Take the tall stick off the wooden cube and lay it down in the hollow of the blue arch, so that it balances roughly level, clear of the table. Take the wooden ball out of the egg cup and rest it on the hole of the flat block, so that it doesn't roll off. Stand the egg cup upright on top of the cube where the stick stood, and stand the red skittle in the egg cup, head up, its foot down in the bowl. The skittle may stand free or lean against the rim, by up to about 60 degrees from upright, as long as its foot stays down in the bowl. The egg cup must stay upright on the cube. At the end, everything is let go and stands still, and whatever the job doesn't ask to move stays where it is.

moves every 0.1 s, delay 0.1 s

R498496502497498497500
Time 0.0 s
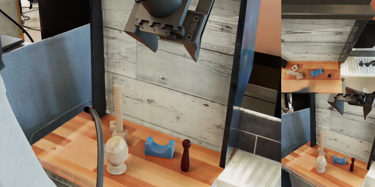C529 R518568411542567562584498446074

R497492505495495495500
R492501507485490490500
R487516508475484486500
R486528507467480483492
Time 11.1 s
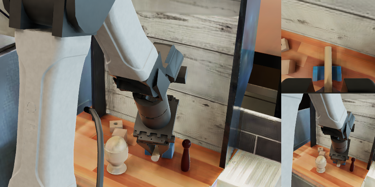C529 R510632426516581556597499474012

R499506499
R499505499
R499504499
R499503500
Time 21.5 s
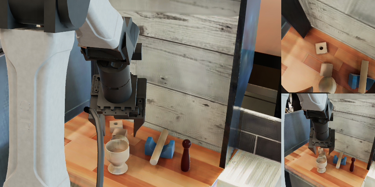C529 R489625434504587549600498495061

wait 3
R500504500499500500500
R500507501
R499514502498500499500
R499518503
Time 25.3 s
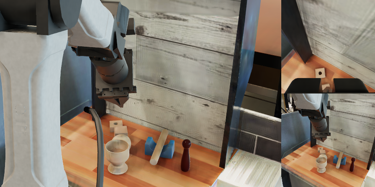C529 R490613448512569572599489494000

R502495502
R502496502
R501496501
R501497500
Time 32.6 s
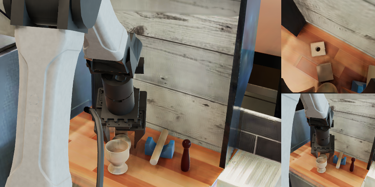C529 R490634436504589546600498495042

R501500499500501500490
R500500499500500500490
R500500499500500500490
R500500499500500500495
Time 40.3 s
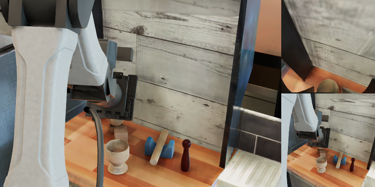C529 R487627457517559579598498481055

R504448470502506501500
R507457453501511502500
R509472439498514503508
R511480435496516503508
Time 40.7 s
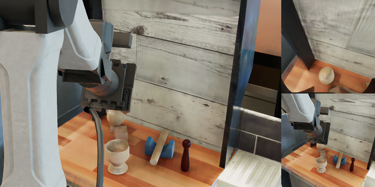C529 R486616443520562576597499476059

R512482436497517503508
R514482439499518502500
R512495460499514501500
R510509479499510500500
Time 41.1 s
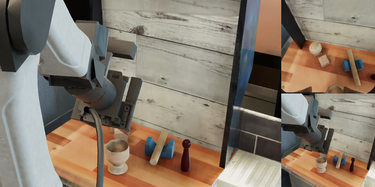C529 R489614422528567568592500462066

R507513491499506500500
R506511494499505500500
R505505496500504500500
R505501498500503499500
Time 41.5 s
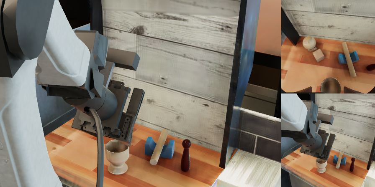C529 R490618421530568567591500459066

R505500497
R505500497
R505499498
R504499498
R504499498
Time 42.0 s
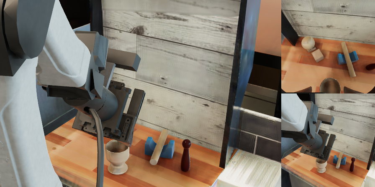C529 R490618421531568566591500458066

R503499498
R502499499
hold
hold
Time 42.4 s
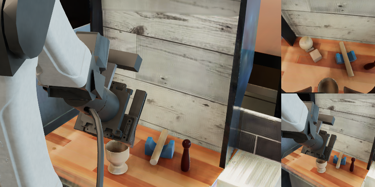C529 R491618420532568565590499457066

hold
R500503501
R500507502
R501515503498500501500
R501524502496500501500
R501523501496500501500
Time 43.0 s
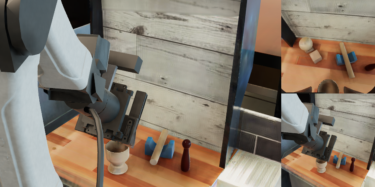C529 R492621421532569565590499456066

R499516501
R499510500
R499508500
R499507500
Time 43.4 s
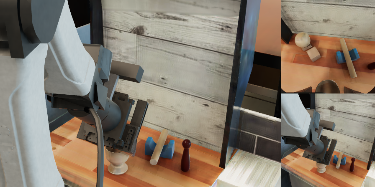C529 R492625421532569564590499456066

R499507500
R499505500
R499505500
R499504500
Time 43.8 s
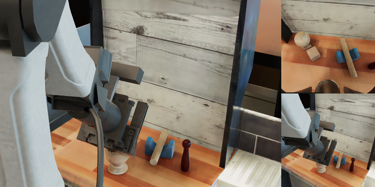C529 R492625421532569564590499456066

R499504500
R499503500
R499502500
hold
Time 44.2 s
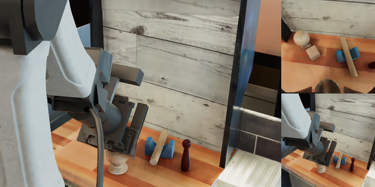C529 R492626421532570564590498456066

hold
hold
R499500500499499500495
R499500500499499500495
R499500501500499500490
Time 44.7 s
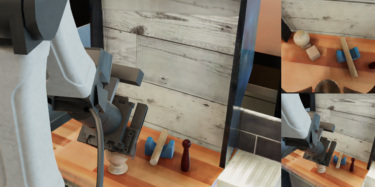C529 R492626421532570564590498456058

R499500501500500500490
R499500501500500500495
R499499501500500500490
R500499501500500500490
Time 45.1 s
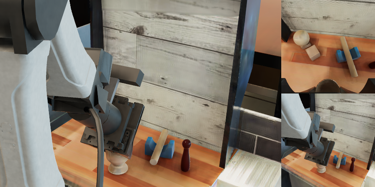C529 R492626421532570564590498456046

R500499501500500500490
R500499501500500500495
R500499501500500500495
R501489503503500500495
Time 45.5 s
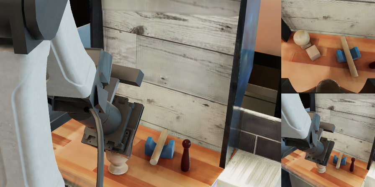C529 R492626421532570564590499456045

R501478505506500499505
R501458517509500499500
R502438531512500498500
R502443549510500499500
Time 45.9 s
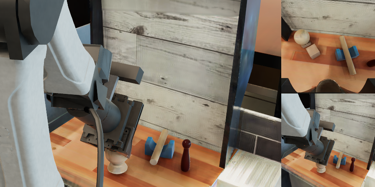C529 R492622421532571563590498456045

R502455560506500499500
R498470559
R496481552498500500500
R497489541
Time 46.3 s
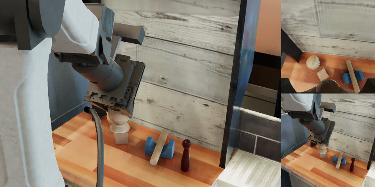C529 R491611440531571563591499458045

R499491536504501499500
R499502515502501499500
R498512500499501499500
R499508499
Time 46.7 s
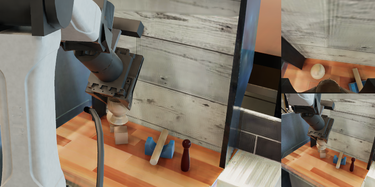C529 R491613445530571563591499458045

R499506499
R499506498
R499505498
R499505498
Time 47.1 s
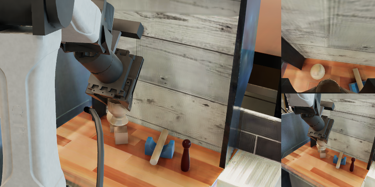C529 R491613445531571563590499457045

R499505498
R499504498
R499502499
R500500500
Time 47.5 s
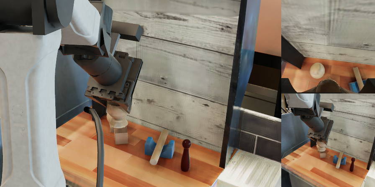C529 R491614444532571563590498457045

hold
hold
hold
R501501502501500500500
R503503504503500500500
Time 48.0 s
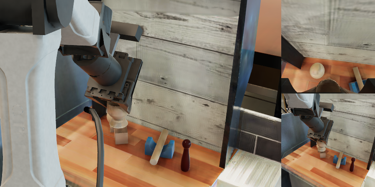C529 R491614445532570564590498457045

R504507504
R504512502
R504512500
R503510500
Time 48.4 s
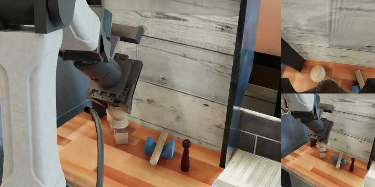C529 R491617446532569565590499457045

R502506500
R502505500
R502504499
R502504499
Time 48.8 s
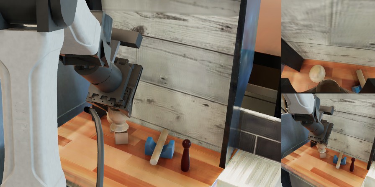C529 R491618446532569565590499457045

R502502499
R502501500
R502501500
R502501500
R502501500
hold
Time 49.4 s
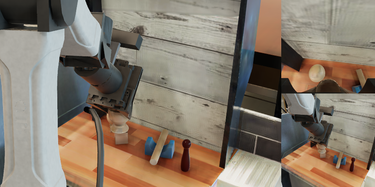C529 R491619446532569565590499456045

hold
hold
hold
hold
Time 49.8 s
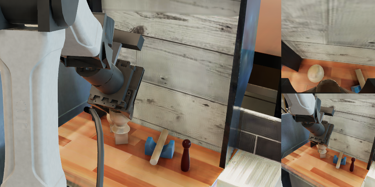C529 R492619446532569564590499456045

R500499500499499500519
R500500500499500500519
R500499501500500500512
hold
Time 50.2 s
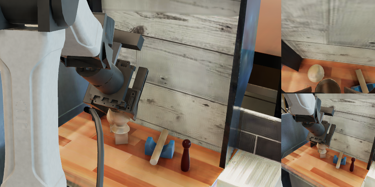C529 R492619446532570564590499457064

R500487500502500500500
R499476499503500499500
R498456502507500499500
R498434508513500498500
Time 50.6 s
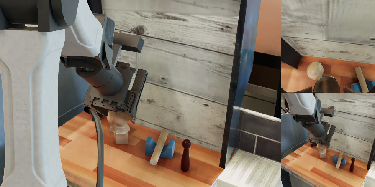C529 R491619443531572562590497457064

R508422506514506499500
R517421501512511499500
R537451484508524500489
R555481469505535500489
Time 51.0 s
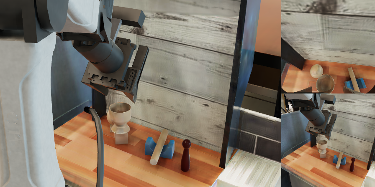C529 R495602442536568564587500451054

R565508459502542500491
R564523454500545500494
R559523450502545498490
R556520450503545497500
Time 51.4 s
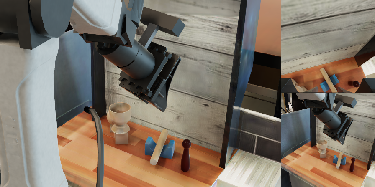C529 R517607428559569543559500419042

R539518463503533497500
R523515478503521497500
R509511490503511497500
R502508494502506498500
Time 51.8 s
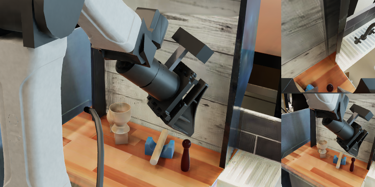C529 R528612418570566527536501407039

R501505495501504499500
R501503496500503499500
R501502497500503499500
R500502497500503499500
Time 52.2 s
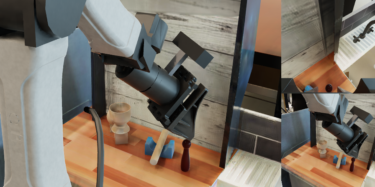C529 R528613417570566527535501406039

R500501498501503498500
R501500498501502498500
R500501497
R499501498
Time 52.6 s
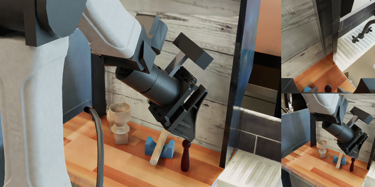C529 R529613416571566525533500406039

hold
R499498501
R499498501
R499499501
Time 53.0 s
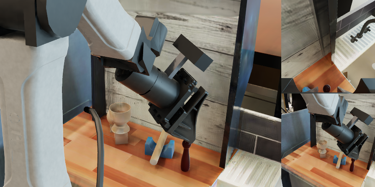C529 R529614416572565525533500405039

R499498501
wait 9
R500502501500500501500
R501506502
R502513503499500501500
R503521504497500502500
R502524501496500503500
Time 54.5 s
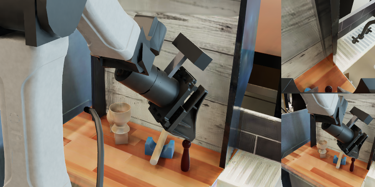C529 R529614418572564526533502406039

R501523499495500503500
R501515500498500502500
R501514500
R501514499497500502500
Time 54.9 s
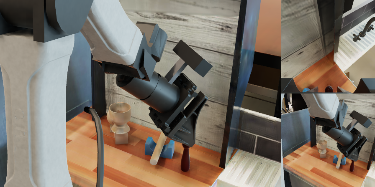C529 R530616418572565526533501406039

R500515497496500503500
R500514497496500502500
R500513498497500502500
R500513497497500502500
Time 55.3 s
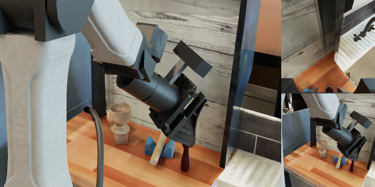C529 R530617418572565525533501406039

R500513497497500502500
R500510498498500502500
R500505500
R500502501
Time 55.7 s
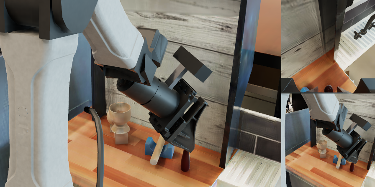C529 R529620418570567524533499406039

hold
hold
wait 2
R501499500500501500495
R501499500500501500495
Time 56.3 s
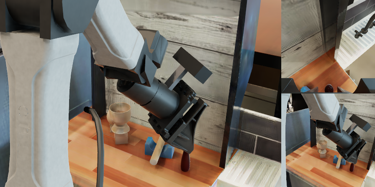C529 R529621418570567524534499406035

R501499501500501500490
R501499501500500500490
R501498501500500499490
R501498501500500499490
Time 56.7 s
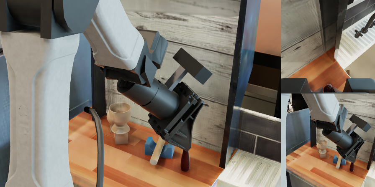C529 R529621418570568524533498406021

R501498501500500499490
R501498501500500500492
R501498501500500499495
R501498501501500499495
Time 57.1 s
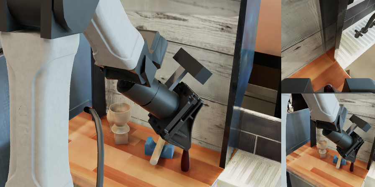C529 R529621418570568524533498406014

R502487502503500499505
R502476503505500498500
R498456508509500496500
R495437514512499495500
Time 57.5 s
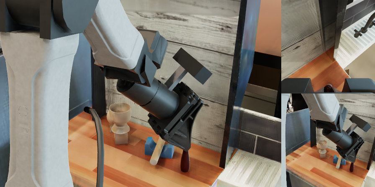C529 R528619416570568523533498406014

R480431521513496496500
R463434525511493497500
R451445526508487499500
R449451527507484500500
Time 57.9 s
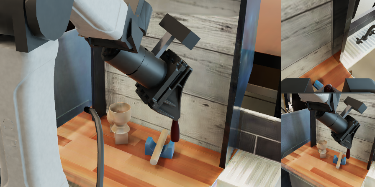C529 R518602423568565533541503409014

R452461535506477500500
R452468543505471501500
R453472549505463499500
R454472553505458497500
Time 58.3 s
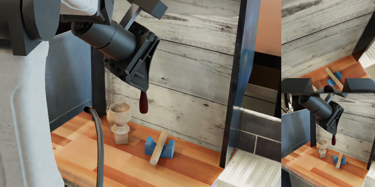C529 R503592436557563553563508422014

R465497534500466497500
R475520513494476498500
R484526500493485499500
R489523496494491499500
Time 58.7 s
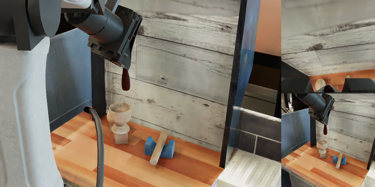C529 R495590446543561567580507441014

R491517495496494500500
R492513496497495500500
R492513495497496500500
R493512495497496500500
